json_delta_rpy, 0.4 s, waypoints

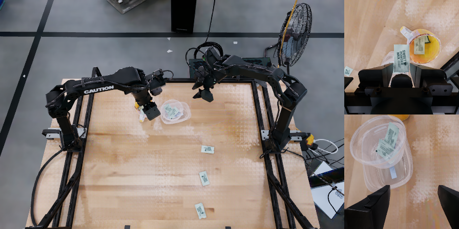R 231 -98 125, -14 61 -78, 99 2 -16, 49. L 135 110 165, 8 -15 -98, 86 50 0, 32. Camera -307 6 1039, 42 0 -91, 1 -100 0

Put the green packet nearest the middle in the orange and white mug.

{"right": {"rotation": {"roll": 0.0, "pitch": -0.1, "yaw": 0.0}, "grip": 0.63}, "left": {"position": {"x": 51.4, "y": 27.1, "z": -19.1}, "rotation": {"roll": 0.0, "pitch": -0.5, "yaw": 0.6}, "grip": 0.34}}
